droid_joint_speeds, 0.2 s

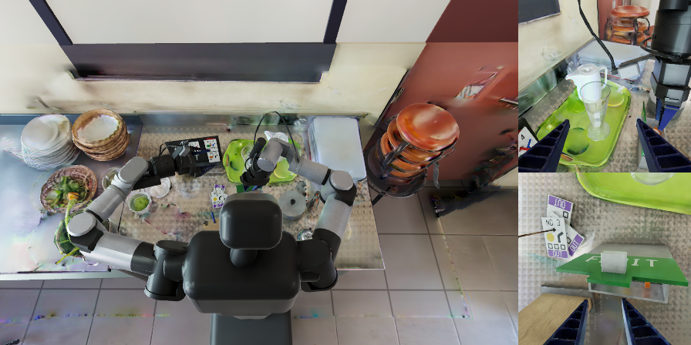R joints -82 -45 59 -94 -93 80 -35, 370 -13 144, 0 32 -95, 18 -93 -32, 37. L joints -38 86 -35 -103 -20 -38 -7, 443 139 294, 38 -89 -25, -92 -39 0, 72. Camera -162 -31 1309, 47 -2 -88, -1 -100 2

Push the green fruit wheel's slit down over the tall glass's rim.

[-0.27, 0.19, 0.26, -0.12, 0.20, 0.29, 0.45, 0.65, 0.00, 0.00, 0.00, 0.00, 0.00, 0.00, 0.00, 0.30]
